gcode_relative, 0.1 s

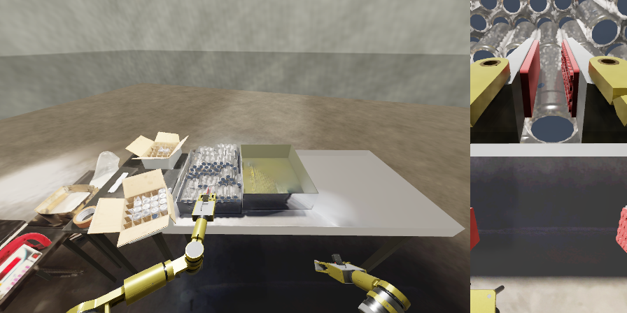R 373 -419 -79, 54 0 -84, -1 -100 0, 83. L 660 140 99, 98 -1 -18, -1 -100 0, 15. Base. Camera 57 0 760, 81 0 -58, 0 -100 0

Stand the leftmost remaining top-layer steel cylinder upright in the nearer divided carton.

T2 G91 G1 X0.1 Y-0.2 Z-1.3 A0.0 B-0.2 C0.1 S16.3
